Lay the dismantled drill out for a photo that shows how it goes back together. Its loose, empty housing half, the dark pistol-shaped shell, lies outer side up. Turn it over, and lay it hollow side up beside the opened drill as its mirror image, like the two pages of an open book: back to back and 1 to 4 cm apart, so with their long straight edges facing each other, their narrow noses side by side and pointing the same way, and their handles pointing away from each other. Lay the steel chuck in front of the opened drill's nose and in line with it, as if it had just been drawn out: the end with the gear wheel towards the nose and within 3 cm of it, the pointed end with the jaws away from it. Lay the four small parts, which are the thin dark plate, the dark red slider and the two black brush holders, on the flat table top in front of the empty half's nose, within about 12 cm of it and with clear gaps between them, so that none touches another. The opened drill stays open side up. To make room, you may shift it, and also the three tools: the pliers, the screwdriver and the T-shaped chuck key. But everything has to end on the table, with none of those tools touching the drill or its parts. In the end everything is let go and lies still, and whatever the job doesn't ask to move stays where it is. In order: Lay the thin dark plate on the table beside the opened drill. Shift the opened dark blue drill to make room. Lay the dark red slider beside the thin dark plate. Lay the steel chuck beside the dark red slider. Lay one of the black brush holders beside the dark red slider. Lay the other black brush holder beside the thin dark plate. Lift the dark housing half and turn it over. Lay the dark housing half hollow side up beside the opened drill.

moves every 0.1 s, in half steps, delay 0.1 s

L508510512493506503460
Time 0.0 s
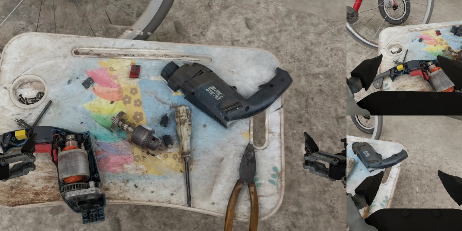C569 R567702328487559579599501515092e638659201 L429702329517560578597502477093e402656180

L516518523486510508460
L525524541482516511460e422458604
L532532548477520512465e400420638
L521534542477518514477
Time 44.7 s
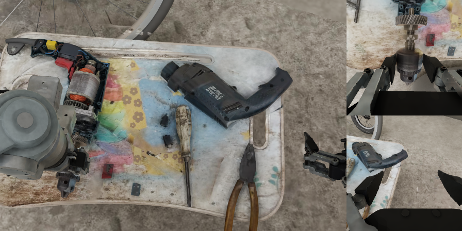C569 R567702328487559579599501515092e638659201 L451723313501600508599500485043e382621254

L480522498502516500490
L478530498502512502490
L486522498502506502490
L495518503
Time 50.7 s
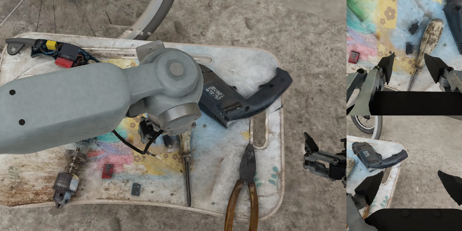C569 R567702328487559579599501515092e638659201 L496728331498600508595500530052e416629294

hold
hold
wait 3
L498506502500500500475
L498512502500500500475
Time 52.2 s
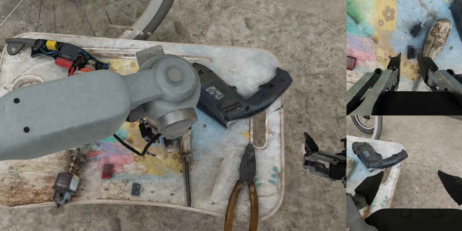C569 R567702328487559579599501515092e638659201 L495734332497600508596500528028e416634292

L502514500
L502514500
L502512500
L502512498e503516496
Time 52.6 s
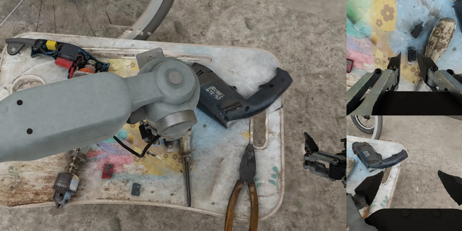C569 R567702328487559579599501515092e638659201 L495736332497600508596500528028e417635292

L502508498e501514496
hold
hold
hold
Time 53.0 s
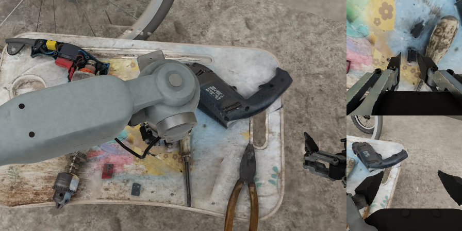C569 R567702328487559579599501515092e638659201 L495737332498600508596500528028e417636292

hold
L500498500500500500495
L500498500500500500495
L500500500500500500493
L500500500500500500493
L500500500500500500493
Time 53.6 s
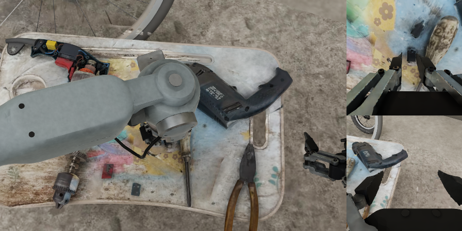C569 R567702328487559579599501515092e638659201 L495737332497600508596500528022e417636292

L500500500500500500493
L500500500500500500493
L500500500500500500493
L500500500500500500494
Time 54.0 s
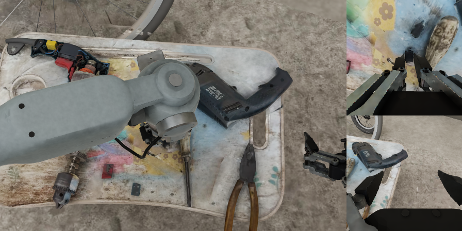C569 R567702328487559579599501515092e638659201 L495737332497600508596500528015e417636292

L500500500500500500495
L500500500500500500495
L500500500500500500506
hold
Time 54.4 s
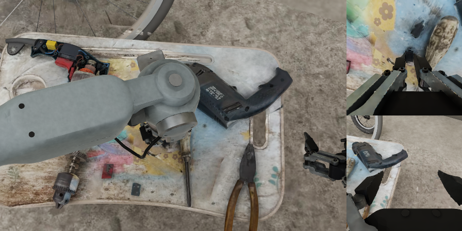C569 R567702328487559579599501515092e638659201 L495737332497600508596500528015e417636292

hold
hold
L498474498500502500500
L496448497
L477440484500516500500
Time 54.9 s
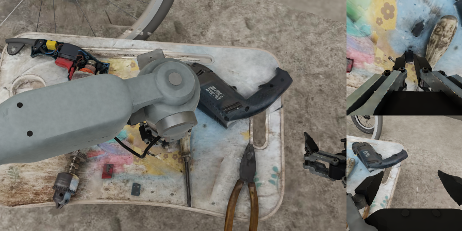C569 R567702328487559579599501515092e638659201 L494734332497600508596501528015e415635291

L455448468500530500500
L441472455500534500500
L445490456500536498500
L467500468498520500500
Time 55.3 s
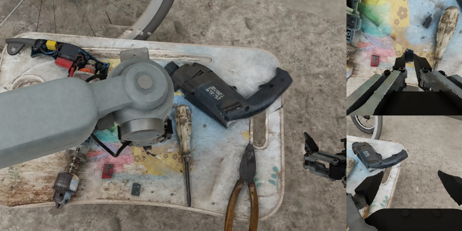C569 R567702328487559579599501515092e638659201 L485726326499600509600500507015e406629286

L474508477500516500500
L472516477500520498500
L465520471498518500500
L483524481498510500500
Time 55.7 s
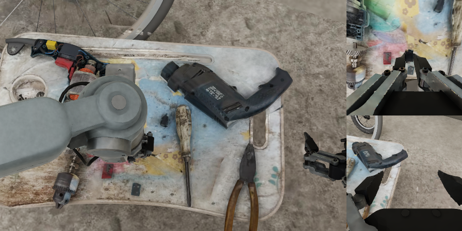C569 R567702328487559579599501515092e638659201 L478728321500600509600500493015e399627279

L496524491
L497524495
L498520498
L501516496e505494507
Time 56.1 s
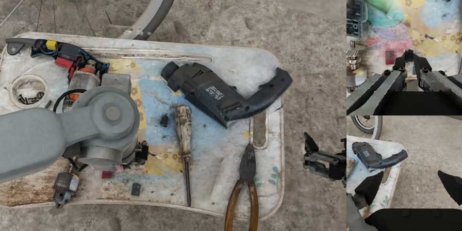C569 R567702328487559579599501515092e638659201 L477733320501600508600500490015e398628278

L500516498e504492509
L500514502
L500514502
L500512498
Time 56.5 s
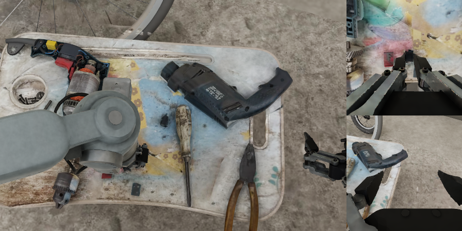C569 R567702328487559579599501515092e638659201 L477736319501600508600500490015e399627279

L500506498
hold
hold
hold
L502502498500500500514
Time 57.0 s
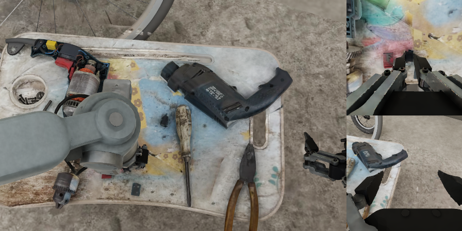C569 R567702328487559579599501515092e638659201 L476737319501600508600500490015e399628279

L502502498500500500511
L500500500500500500508
hold
hold
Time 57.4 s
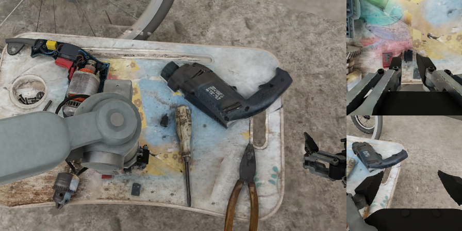C569 R567702328487559579599501515092e638659201 L477737319501600508600500490024e399628279

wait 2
L502474502
L503448505502500500500
L521448530513502498500
L536466547517504497500
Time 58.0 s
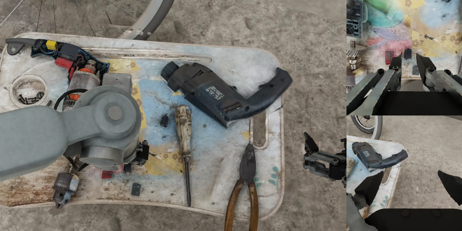C569 R567702328487559579599501515092e638659201 L477731321501600510600500490024e399626279

L544478551517504497500
L543490554517502497500
L538502549516502499500
L529506540513502498500
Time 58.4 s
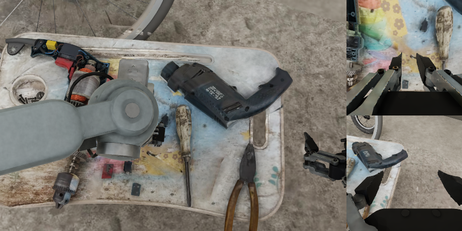C569 R567702328487559579599501515092e638659201 L485727331503597522599500488024e402626283

L525506529509500497500
L518506526508500499500
L517504519506502499500
L514504515504500499500
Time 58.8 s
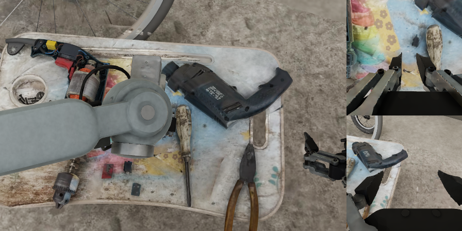C569 R567702328487559579599501515092e638659201 L490728338504596529599500487024e406628286

L510504512504500499500
L512504510
L510504510504500501500e508516501
L510504512e506518501
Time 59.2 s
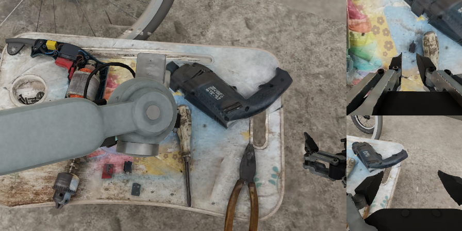C569 R567702328487559579599501515092e638659201 L492728341504595532599500487024e407629287

L509504508504500499500
L505500507
L504502499
hold
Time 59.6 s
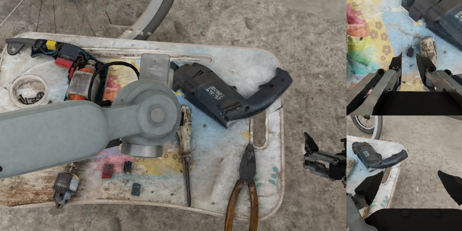C569 R567702328487559579599501515092e638659201 L493729342504594534599500487024e408631287

hold
L502506500
L502512500
L502514500
L502514500
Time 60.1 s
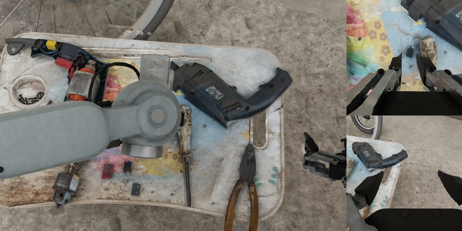C569 R567702328487559579599501515092e638659201 L493730342505594534599500487024e409632287

L502516502
L500514502
L500514502
L502514502
